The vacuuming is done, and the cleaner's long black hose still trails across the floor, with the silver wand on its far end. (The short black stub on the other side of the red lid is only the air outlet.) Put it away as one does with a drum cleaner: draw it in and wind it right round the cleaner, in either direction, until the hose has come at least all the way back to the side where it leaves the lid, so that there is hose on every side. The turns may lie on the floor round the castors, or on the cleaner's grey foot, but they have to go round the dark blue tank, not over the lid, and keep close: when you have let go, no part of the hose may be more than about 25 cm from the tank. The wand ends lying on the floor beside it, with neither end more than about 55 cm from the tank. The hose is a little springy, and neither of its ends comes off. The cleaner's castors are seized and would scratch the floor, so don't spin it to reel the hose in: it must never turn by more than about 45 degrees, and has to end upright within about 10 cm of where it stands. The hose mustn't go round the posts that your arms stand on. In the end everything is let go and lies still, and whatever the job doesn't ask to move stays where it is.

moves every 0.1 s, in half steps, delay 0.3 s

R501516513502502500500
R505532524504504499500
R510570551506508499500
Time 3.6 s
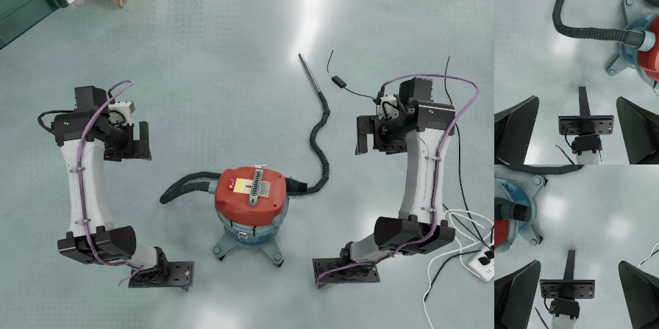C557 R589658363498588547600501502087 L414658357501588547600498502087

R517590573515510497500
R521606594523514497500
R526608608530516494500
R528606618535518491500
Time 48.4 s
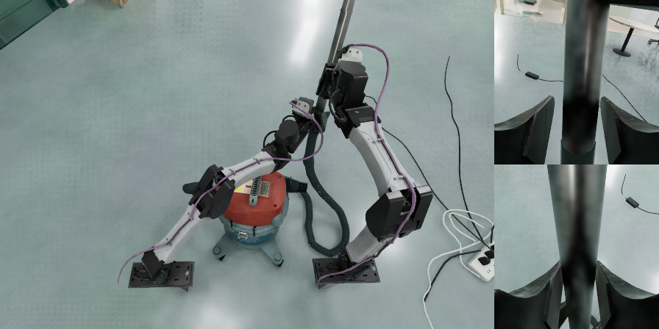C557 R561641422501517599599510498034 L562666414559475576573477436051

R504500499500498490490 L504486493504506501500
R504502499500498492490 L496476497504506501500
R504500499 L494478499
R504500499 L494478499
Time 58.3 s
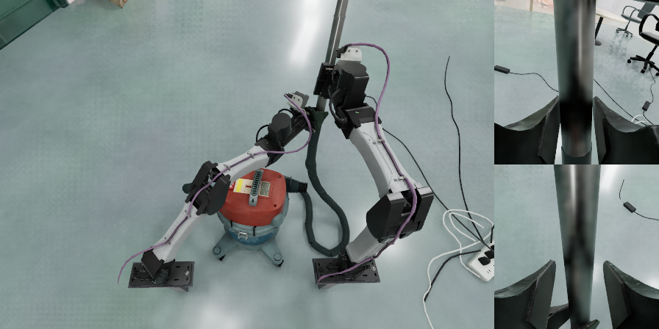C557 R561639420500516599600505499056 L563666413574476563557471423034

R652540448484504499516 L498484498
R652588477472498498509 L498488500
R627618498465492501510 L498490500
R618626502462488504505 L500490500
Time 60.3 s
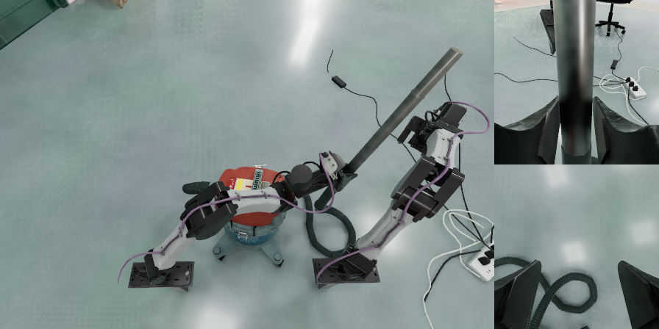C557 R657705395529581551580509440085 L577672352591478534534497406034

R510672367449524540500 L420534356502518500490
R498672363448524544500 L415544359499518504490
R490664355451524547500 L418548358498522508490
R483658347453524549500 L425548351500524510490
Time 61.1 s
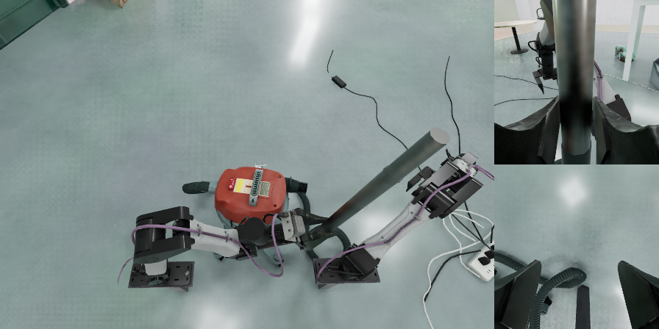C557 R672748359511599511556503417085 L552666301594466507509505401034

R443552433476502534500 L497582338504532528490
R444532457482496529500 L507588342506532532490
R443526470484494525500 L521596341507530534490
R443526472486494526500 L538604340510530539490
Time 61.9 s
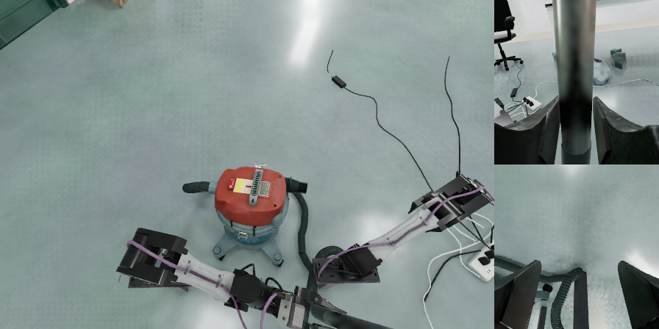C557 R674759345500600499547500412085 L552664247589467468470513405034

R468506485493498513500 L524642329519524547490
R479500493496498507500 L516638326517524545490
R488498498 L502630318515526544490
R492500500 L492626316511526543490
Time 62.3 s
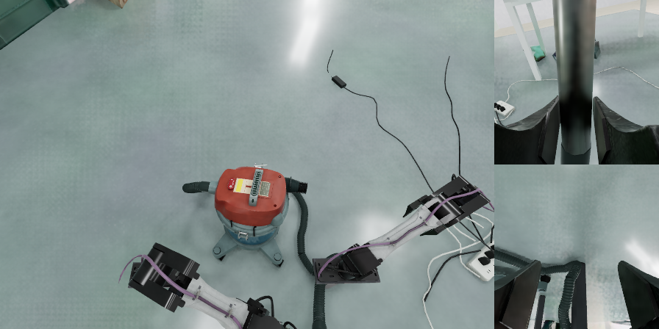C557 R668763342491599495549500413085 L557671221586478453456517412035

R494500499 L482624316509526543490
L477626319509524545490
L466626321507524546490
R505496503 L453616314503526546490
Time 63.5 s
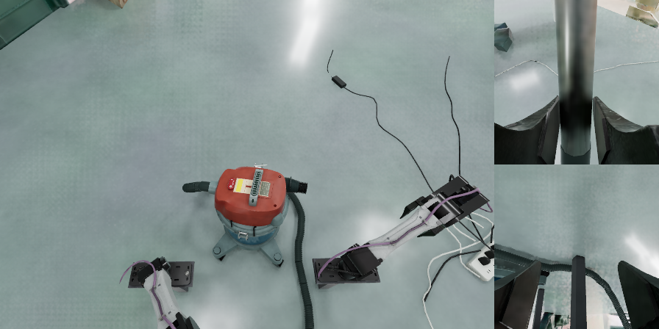C557 R666763341488599493549500413085 L540676141562491422422498438035

R505496503 L500610490506500528490
R505496503 L502610492509498526490
R505496503 L504610493509498524490
R505496503 L502610492510498522490
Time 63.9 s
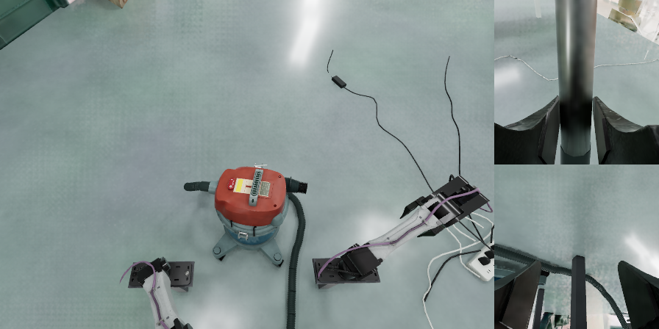C557 R666763341488599493549500413085 L536677138560492421420490440035

R505496503 L501602494510498521490
R505496503 L501582496511500515490
R505496503 L500554500511500508490
R505498503 L500530502507498504490
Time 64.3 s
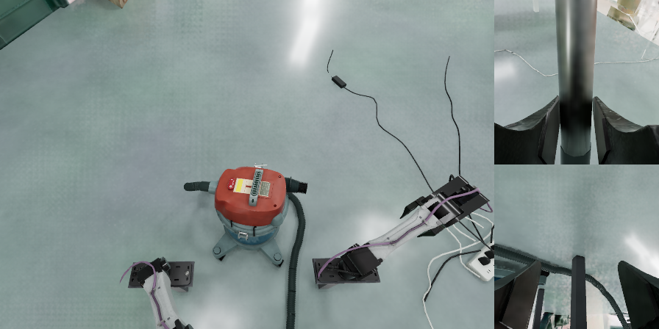C557 R666763341488599493549500413085 L537684137560496420421485441035

R505498503 L500518502506498501490
R505496503 L500512502
R505498503 L500510502
R505498503 L500508502
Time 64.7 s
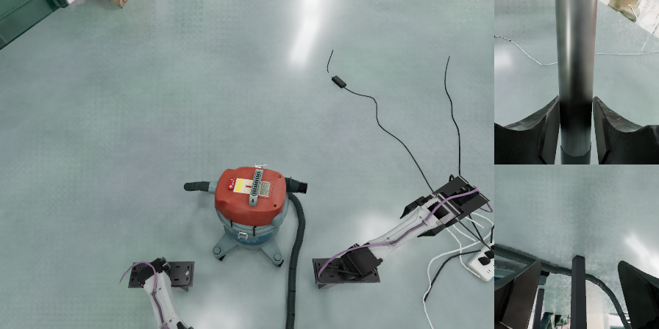C557 R666763341488599493549500413085 L537689137560500420422483440035

R504498503 L502504502
R504498503
hold
L502496502
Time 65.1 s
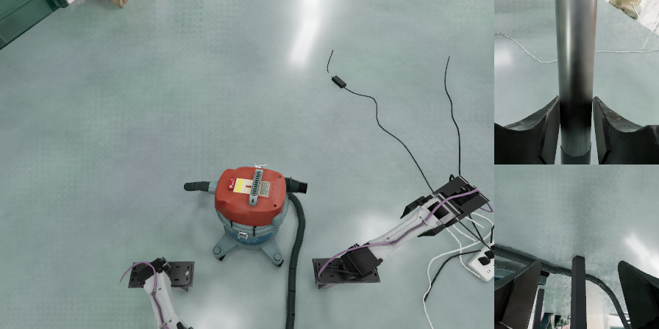C557 R666763341489599493549500413085 L536691137561502421422483440035

L502496500
L500496500
L500496500
L500496500
L500496500
L500496500
L486494516500500502490
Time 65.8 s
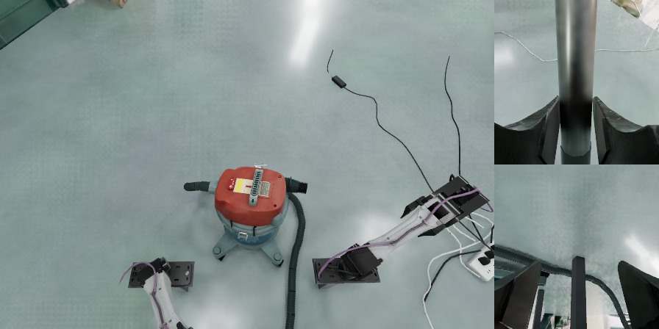C557 R667763341489599493549500413085 L536691137561502421422484439035

L473494531501500504490
L449484569500500510490
L435438597492498509490
L439380632479492502490
L453340647465486493490
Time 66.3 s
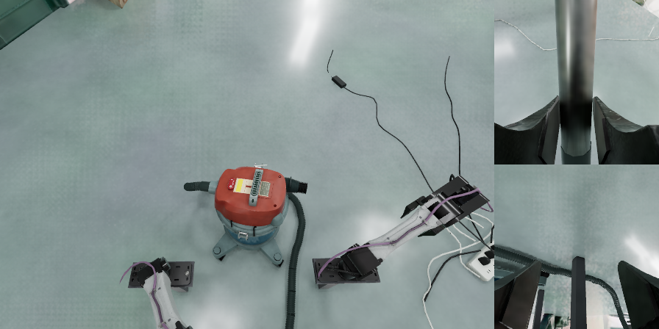C557 R667763341489599493549500413085 L532705142560515422423484438035

L474334660458482485490
L499348671458476485490
L512368676463472484490
L509386678469472483490
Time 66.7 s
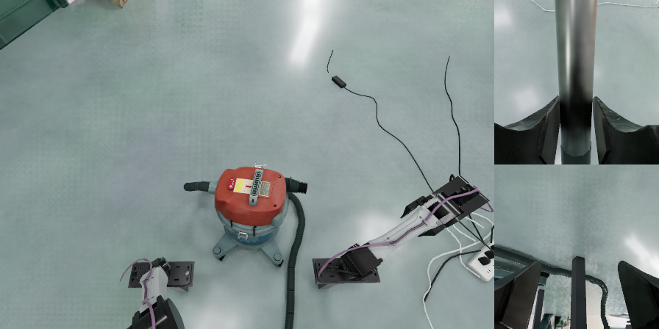C557 R667763341489599493549500413085 L517703165561522424426480435035

L505394679474472480490
L501398678476472477490
L501398678481470475490
L499402678483468476490
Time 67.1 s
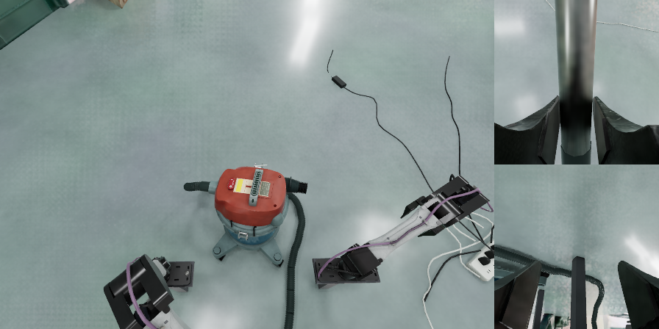C557 R667763341489599493549500413085 L517694195572515432436476427035

L498408675487466475490
L496418675492464478490
L500432676497460483490
L504446677502458488490
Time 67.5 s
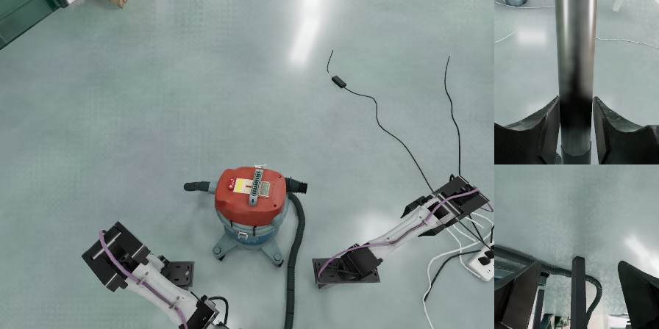C557 R667763341489599493549500413085 L517685225584507447450475417035

L505464679505454495490
L503478679506452501490
L498484675505450505490
L491484676505450507490
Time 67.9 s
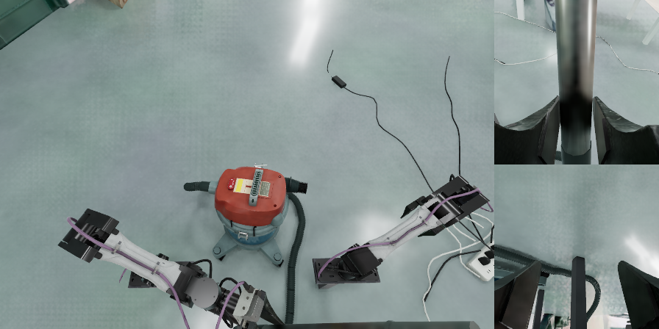C557 R667763341489599493549500413085 L519674255595497470470477407035

L483480676503448505490
L477470677502446502490
L471460674498446500490
L468448673495444497490
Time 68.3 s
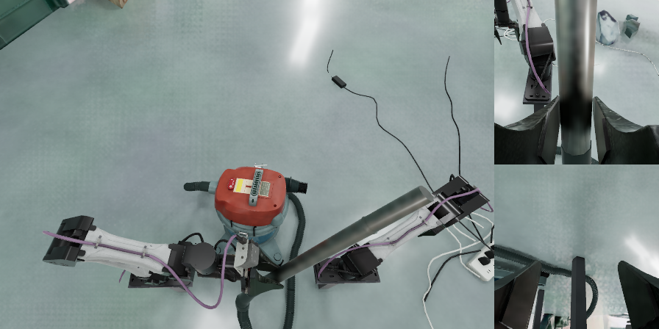C557 R667763341489599493549500413085 L519673285600500501501477403035

L450436669491442494490
L430430665486442491490
L406432656484440490490
L391438649482440490490
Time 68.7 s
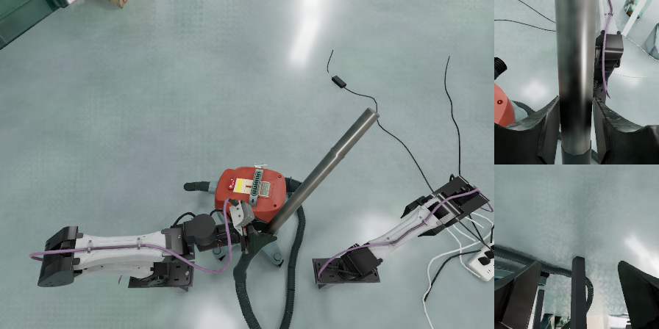C557 R667763341489599494549500413085 L514673314594506532533476408035

L380446632481440492490
L374456623479440492490
L362462610481440494490
L353466604481438494490
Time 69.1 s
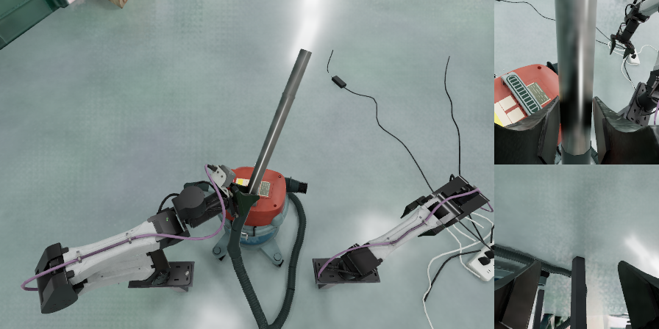C557 R667763341489599494549500413085 L498669341577511563562469428035

L347464594482440496490
L344462588484440497490
R496494518501500496500 L341462583488442499490
R493488535503500495500 L342470581487444503490
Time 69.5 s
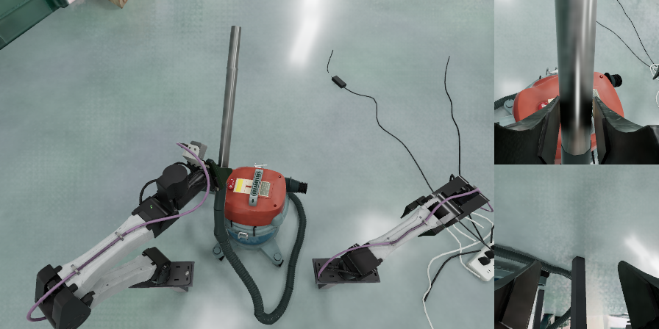C557 R667763341489599494549500413085 L474670360550521584584464459035

R482476574507498487500 L344482580487448505490
R472466602510498480500 L346484580486452507490
R459458624513500476500 L350480583490458510490
R450458630515502477500 L351474587492462511490
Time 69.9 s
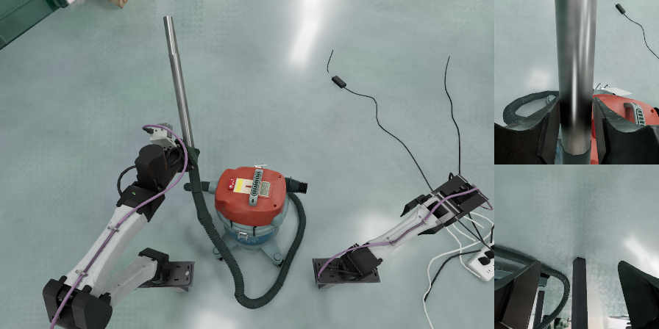C557 R666761345492599495550500414085 L446669375517531594593465495035

R445460625515506479500 L357474595495472515490
R442464619517508479500 L364476602496482520490
R438462610516508481500 L374496612495490523490
R436458607516508481500 L383512620495496523490
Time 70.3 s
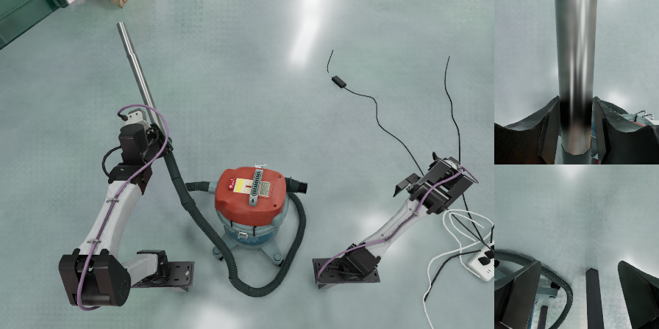C557 R659752368505600504555501416085 L420673388491543590593471523035

R435454605518508481500 L399530628497502524490
R433452602522508482500 L409536638503504523490
R428450599524508485500 L428536646512508521490
R424448596526508485500 L441534655518512520490
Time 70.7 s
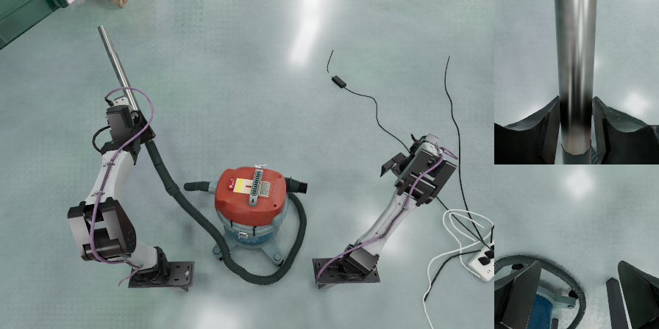C557 R646743387512598514556505417085 L400684405479554582592483534035

R417452591527508489500 L480528661522520523490
R414454588526508491500 L515524669526528524490
R409454583528508494500 L558522661529536527490
R407450581529508496500 L592524656529544529490
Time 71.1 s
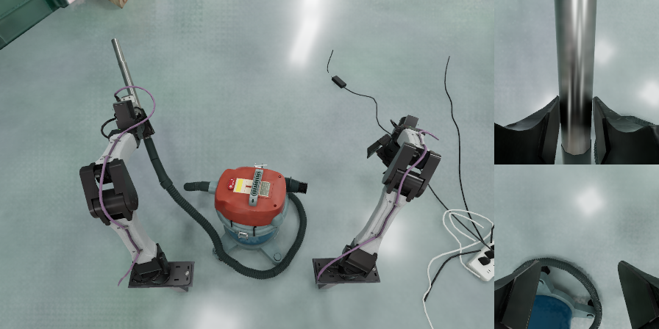C557 R632733404517595527558513419085 L392703424478559578594492532035

R401444573531508496500 L615528641532550533490
R398440566533508499500 L620532630534550534490
R394438549531508500500 L633516604535554538490
R392434538530508502500 L647494588535558538490
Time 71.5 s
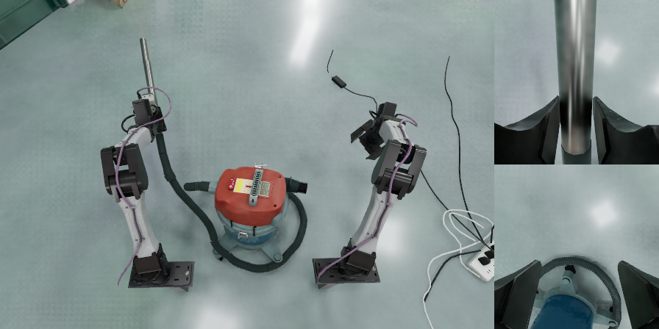C557 R613724417517590540559523423085 L403719443486556582599502515035

R390432528530506504500 L664456565537562538490
R389430524531506507500 L681428553539566537490
R387430521533506509500 L688412531538568535490
R387430521532506511500 L691412516538568533490
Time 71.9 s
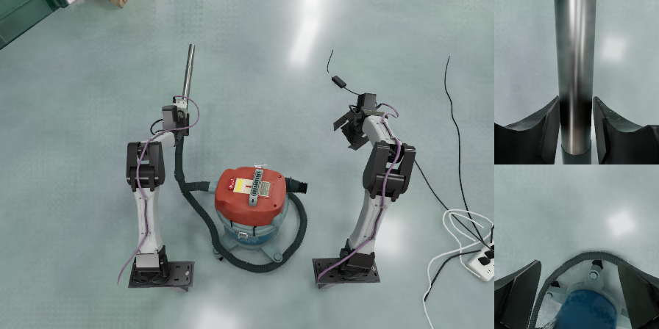C557 R592713422513584552560535428085 L425733451500554584597519488035

R387432521534506515500 L687410495534566532490
R387432523533504517500 L685406476533564529490
R385430521533504519500 L677396456530560525490
R383428522532504521500 L673376445528558520490
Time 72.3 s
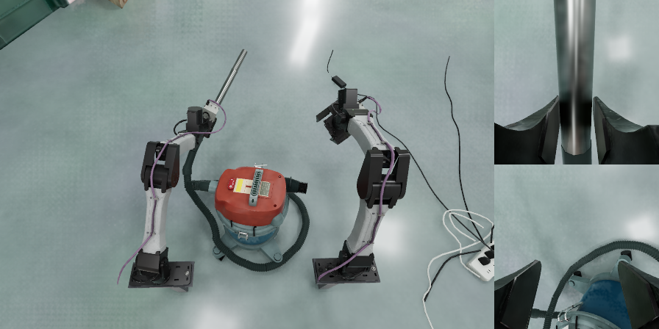C557 R571700423506577563559548436085 L454731450519551584584537459035

R385428521532504523500 L660350440530552512490
R391430522532502523500 L650334440529548508490
R419438524528504520500 L619346448526538503490
R441444526525506516500 L591366458520530500490
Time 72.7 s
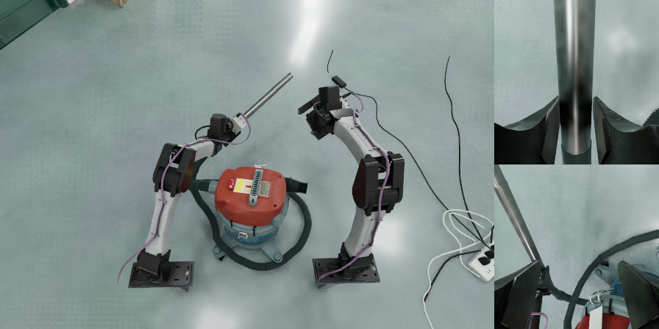C557 R549690423495569572556562444085 L479732440533554577562550439035

R474456527520510510500 L550396476517520497490
R492462529519510508500 L522414490513512495490
R502466529517510506500 L511422498512508492490
R504468528518508504500 L512418501512508490490
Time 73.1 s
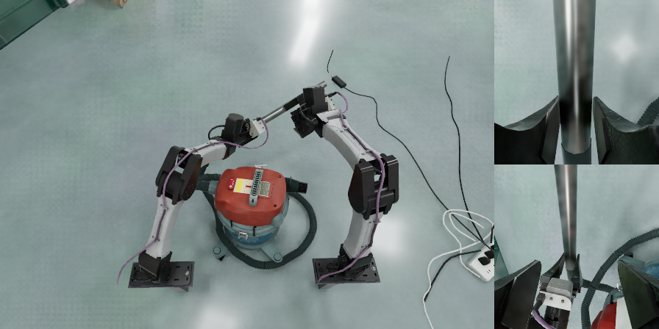C557 R537685422489565576552569449085 L495721432543551575549556434035

R504470528516508501500 L512416502512508490490
R504470528516506501500 L512416502512508490490
R503472523514506501500 L511418504512506490490
R502478519512504502500 L511426506512506490490
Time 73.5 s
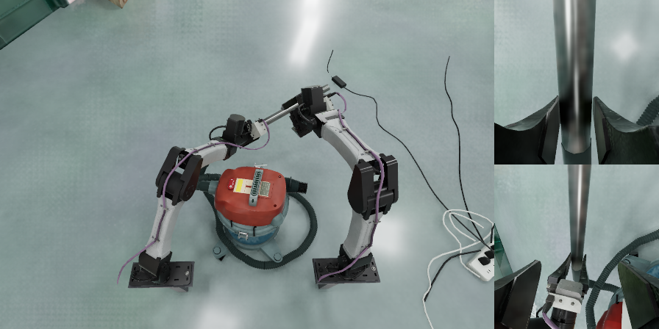C557 R537684423489563577550570449085 L495721432543552574548556433035

R502488511506502501500 L509446506510504492490
R501496504 L505472505507502495490
L505492505
L503500507
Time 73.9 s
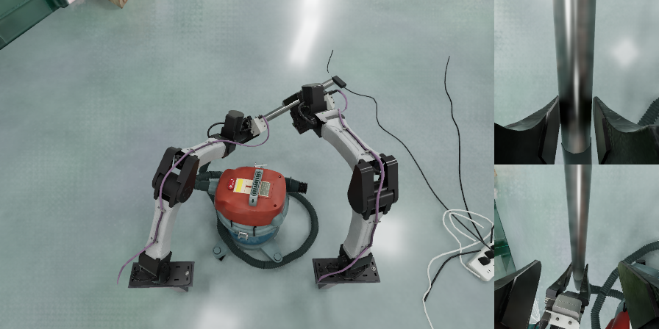C557 R537681426491559581548573452085 L496712431547548575548557434035

R500504500 L501500506
L501500506
R500504500 L501500506
R500508498 L501500506
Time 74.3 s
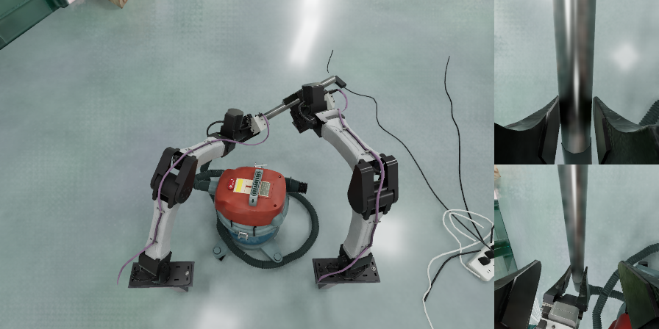C557 R537680426491558581548574453085 L496711431547547575548557433034

R500508498 L501500506
R500508498 L501500506
R500508498 L501500506
R500508498 L501502504
R500508498 L499502504
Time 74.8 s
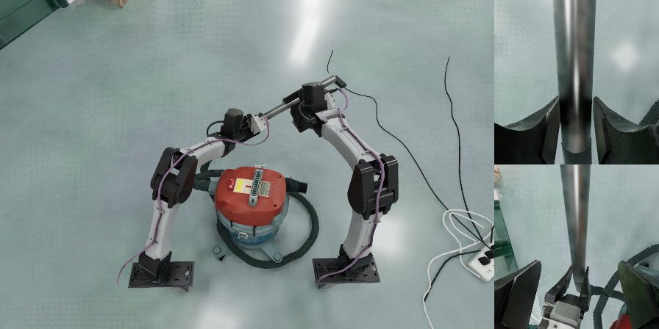C557 R537680426490558581548574453085 L496711431547547575548557434034

R500508498 L499504504
R500508498 L500506502
R500508498 L500506502
R500508498 L498506502
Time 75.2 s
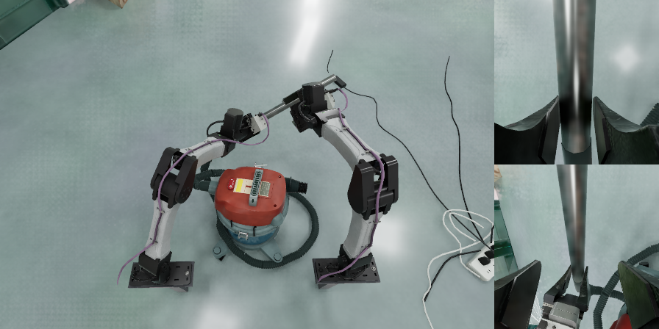C557 R537680426490558581548574453085 L497710432548546575548558434034

R500508498 L498506502
R500508498 L500506502
R500506500 L500506500
R500506500 L500506500
R493510515503504495500 L500506500
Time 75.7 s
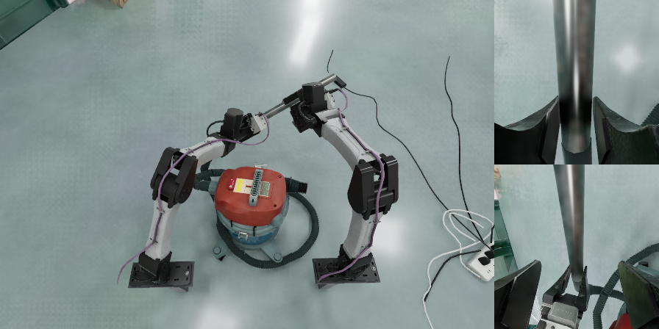C557 R537680426491558581548574453085 L497710432548545575549558435034

R486514530506508491500 L500506500
R480530563509510488500 L500506500
R474548593509510486500 L500506500
R483562599508508489491 L500506500
R493562592506506491491 L500506500
R498544569506504493485 L500506500
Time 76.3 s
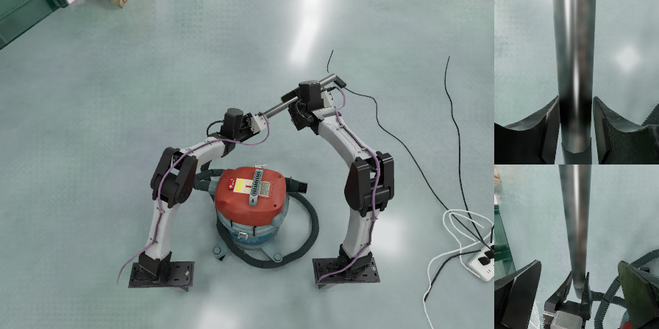C557 R535682433495557582549573453085 L496710432547545576549558435034

R501524562509502496490 L500506500
R504512540507502495494 L500506500
R507510526507502495500 L500506500
R508512518505502495500 L500504500
